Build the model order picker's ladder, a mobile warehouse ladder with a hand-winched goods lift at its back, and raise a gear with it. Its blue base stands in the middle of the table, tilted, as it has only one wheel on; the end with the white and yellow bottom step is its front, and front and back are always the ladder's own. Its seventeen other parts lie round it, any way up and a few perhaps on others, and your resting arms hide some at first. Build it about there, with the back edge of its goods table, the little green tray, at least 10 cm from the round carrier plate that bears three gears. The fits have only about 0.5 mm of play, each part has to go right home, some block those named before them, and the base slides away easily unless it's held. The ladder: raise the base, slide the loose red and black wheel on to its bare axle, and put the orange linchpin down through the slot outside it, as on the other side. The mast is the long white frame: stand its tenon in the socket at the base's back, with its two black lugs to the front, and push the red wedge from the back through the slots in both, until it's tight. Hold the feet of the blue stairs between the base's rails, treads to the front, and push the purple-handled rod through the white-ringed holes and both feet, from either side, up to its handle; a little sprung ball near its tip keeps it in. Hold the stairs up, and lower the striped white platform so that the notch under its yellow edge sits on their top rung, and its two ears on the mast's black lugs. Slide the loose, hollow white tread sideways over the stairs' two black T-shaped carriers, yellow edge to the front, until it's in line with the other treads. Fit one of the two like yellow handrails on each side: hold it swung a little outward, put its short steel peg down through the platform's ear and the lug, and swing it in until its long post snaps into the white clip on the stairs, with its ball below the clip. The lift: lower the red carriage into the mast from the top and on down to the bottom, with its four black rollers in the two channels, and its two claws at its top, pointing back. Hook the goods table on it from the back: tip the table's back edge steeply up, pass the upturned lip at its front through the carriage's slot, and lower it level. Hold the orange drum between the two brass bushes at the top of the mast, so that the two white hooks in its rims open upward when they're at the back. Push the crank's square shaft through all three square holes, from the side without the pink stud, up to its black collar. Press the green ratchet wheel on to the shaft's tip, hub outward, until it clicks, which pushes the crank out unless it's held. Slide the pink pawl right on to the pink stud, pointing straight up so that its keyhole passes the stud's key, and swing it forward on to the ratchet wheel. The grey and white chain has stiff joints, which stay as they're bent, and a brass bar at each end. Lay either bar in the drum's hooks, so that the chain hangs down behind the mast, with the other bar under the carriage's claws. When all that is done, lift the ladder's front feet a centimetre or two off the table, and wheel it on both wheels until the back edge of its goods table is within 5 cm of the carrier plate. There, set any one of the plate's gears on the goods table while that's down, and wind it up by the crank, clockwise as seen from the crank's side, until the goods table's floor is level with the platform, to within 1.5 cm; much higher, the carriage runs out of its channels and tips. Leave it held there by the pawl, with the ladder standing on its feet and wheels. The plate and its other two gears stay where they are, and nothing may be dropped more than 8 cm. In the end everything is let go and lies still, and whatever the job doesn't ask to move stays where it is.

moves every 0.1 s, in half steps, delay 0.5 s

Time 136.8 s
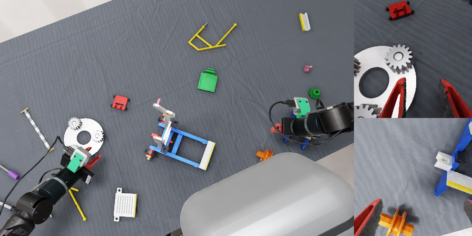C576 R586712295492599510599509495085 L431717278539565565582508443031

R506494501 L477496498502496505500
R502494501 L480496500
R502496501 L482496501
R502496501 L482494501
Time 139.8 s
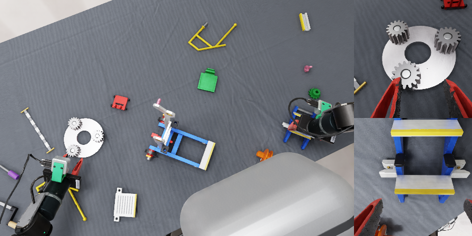C576 R601716293500600504593501462085 L414715273508561579598510483041

L485508484500484500506
L482508483501480498506
L480508482501480498500
L486508483499484497500
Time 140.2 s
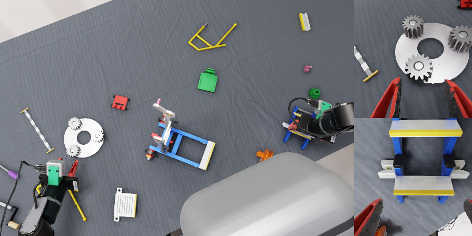C576 R601716293500600503592501462085 L409715271498559580599509495041

L485506484501484498500
L481506485501480498500
L477508483501478498500
L489508486501484498500
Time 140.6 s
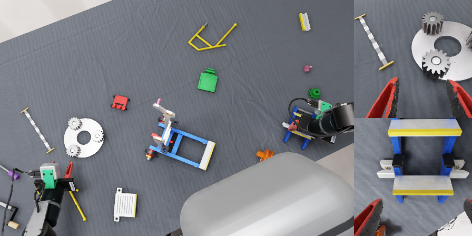C576 R601716293501600503592501462085 L404716268488558580599509509046

L489508486501484498500
L484508486501482498500
L480508486501480498500
L487508490501484498500
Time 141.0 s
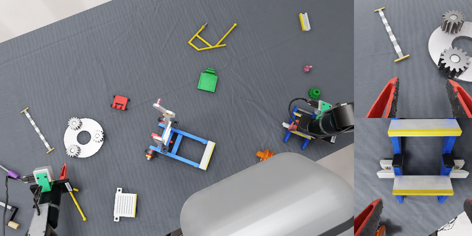C576 R601716293501600503592501462085 L399716266477557579597508523046

L488508488501484498500
L486510487502480496500
L482510487502478496500
L491508491501484498500
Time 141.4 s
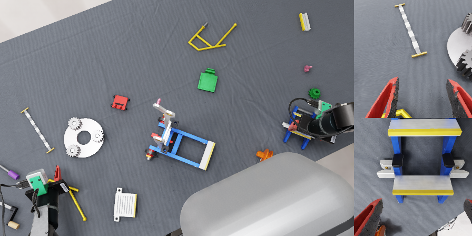C576 R601716293501600503592501462085 L394716263466556575593507536046

L488508492501484498500
L483510490502482496500
L480510491502480496500
L482508492501482498500
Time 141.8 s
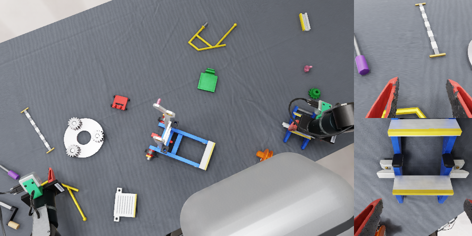C576 R601716293501600503592501462085 L389717261456555571587506549046

L483508494501484498500
L479510493501480498500
L475508493503478499500
L481506498503484499500
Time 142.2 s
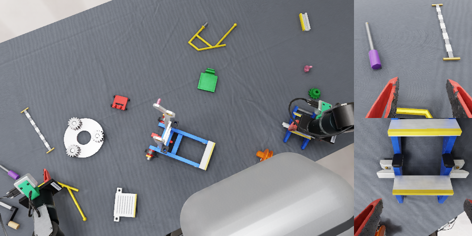C576 R601716293501600503592501462085 L385717259448555565580504560046

L483506499501486498500
L481506498503484499500
L483504499503486499500
L487506500501488498500
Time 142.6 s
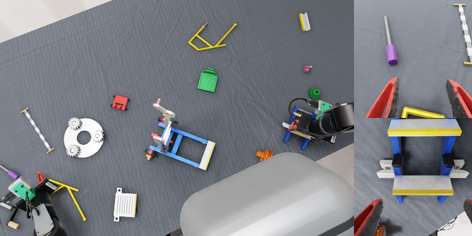C576 R601716293501600503592501462085 L380719256440555558571503571046

L485506500501490498500
L487504500503490499500
L491502500502492501500
L495504502500494500500
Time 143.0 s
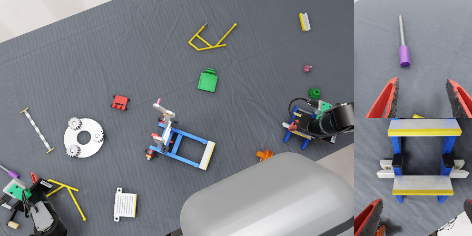C576 R601716293501600503592501462085 L376720255434554552563502577046

L494506504
L492506503501496498500
L492506503
L496506505501496498500
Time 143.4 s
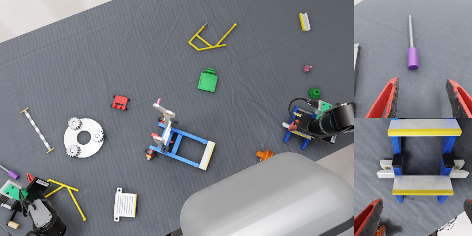C576 R601716293501600503592501462085 L373720255431554548558501582046

L496506505
L498504505500496500500
L497504503
L498504504
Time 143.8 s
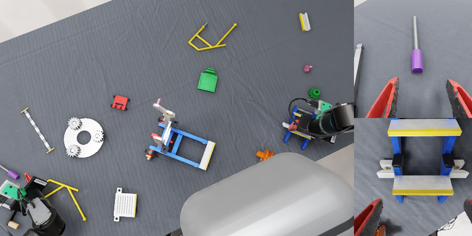C576 R601716293501600503592501462085 L371721255430554546556501583046

L499504502501498498500
L499504502
L498504504503498499500
L497504503
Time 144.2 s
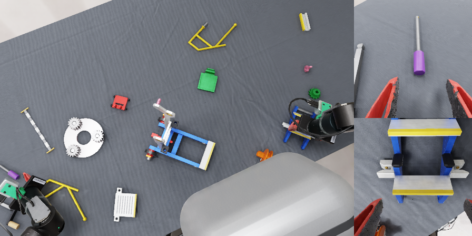C576 R601716293501600503592501462085 L369722255429554545554501584046

L498504504500498500500
L499504502
L500504504
L497504503500498500500
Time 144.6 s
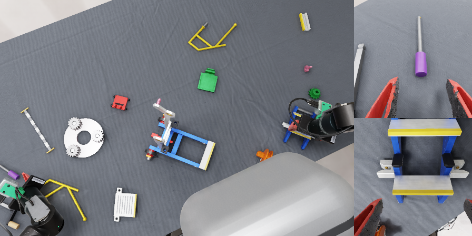C576 R601716293501600503592501462085 L368722255428554544552500585046

L497504503
L501504503
hold
hold
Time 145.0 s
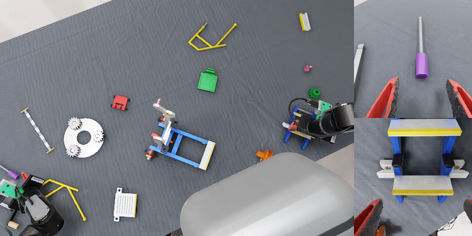C576 R601716293501600503592501462085 L368722255428554543552500586046

hold
L504502502
hold
hold
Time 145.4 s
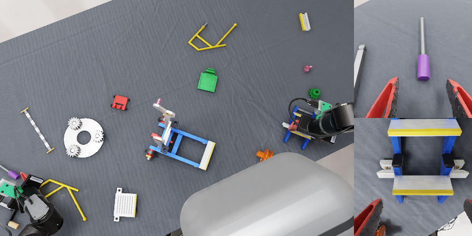C576 R601716293501600503592501462085 L367723255428554543551500586046

hold
L500502500
R499500502 L501504498
R497510501 L495508502
R498518499 L489512506
R499522497 L485512509
R499518497 L487512509
R498516499 L488510508
R498516499 L490510507499500502500
R498516499 L490508507
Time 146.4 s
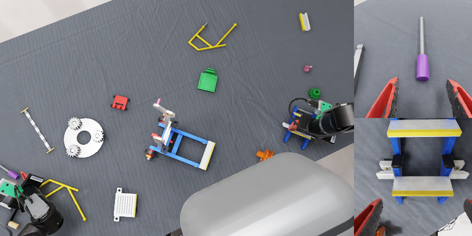C576 R601717293501600503592501461085 L366724256427554543551500586046

R498512499 L495506506
R498510499 L495506506
R497510501 L493506506
R497512501 L493506506
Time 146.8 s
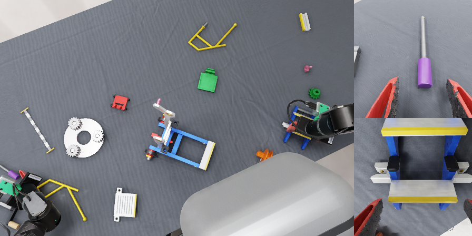C576 R601721293501600503592501461085 L363726257427554542550500586046

R497510501 L493504506
R500510500 L496504505
R500508500 L496502505
R500508500 L496502505
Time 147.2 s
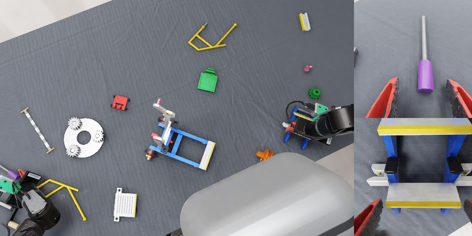C576 R601722293501600503592501461085 L362727258427554542550501586046

R497508501 L494502504
R497508501 L496502505
R498506499 L496502505
R498506499 L495500506
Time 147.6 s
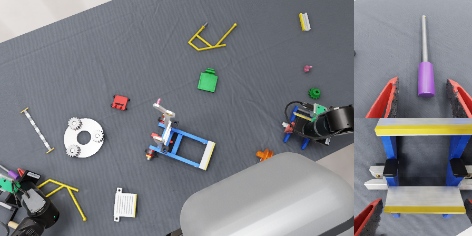C576 R601724293501600503592500461085 L361728258427554542550501586046

R500508500 L495500506
R499508502 L496500505
R497506501 L496500505
R497506501 L496500505
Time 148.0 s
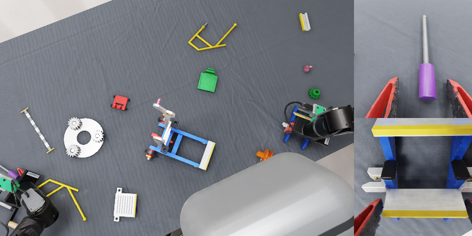C576 R601725293501600503592501462085 L360729259427554542550501586046

R498508499 L496502505
R500508500 L495502506
R498506499 L496500505
R499504502498500499460 L498498504502502501460
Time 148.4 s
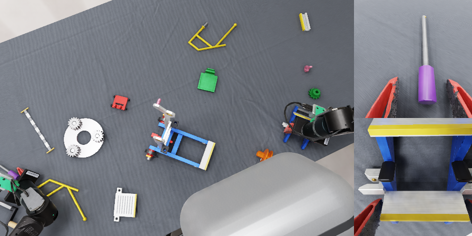C576 R601726293501600503592501461085 L360729259427554542550501586046

R497502501498500499460 L498498504502502501460
R499500502500500500460 L497498501500500500469
R498502499500500500460 L498500499500500500486
R500502500500500500460 L498498499500500500486
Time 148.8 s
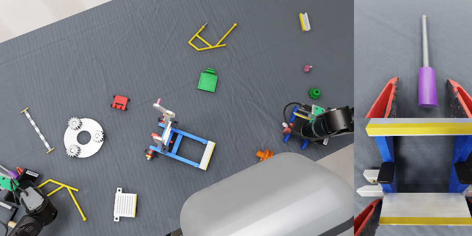C576 R601727293501600503592501461085 L359730260427554542550501586046

L498498499499500502486
hold
hold
hold
